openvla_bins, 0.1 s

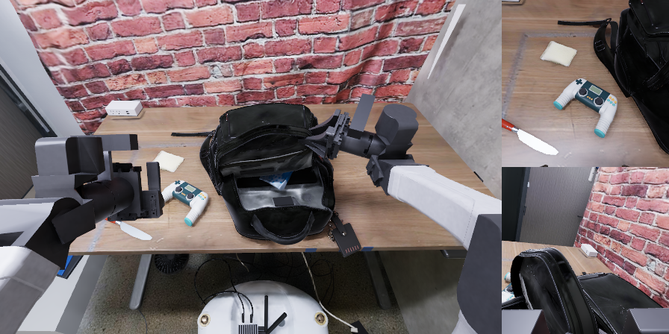R 137 -74 602, -88 -32 34, 44 -82 36, 21. L -224 79 492, 0 -11 99, 100 -3 -1, 74. Camera 632, -2 -69 -73

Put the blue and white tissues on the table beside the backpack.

128 122 123 123 126 129 62 135 126 129 129 128 133 157
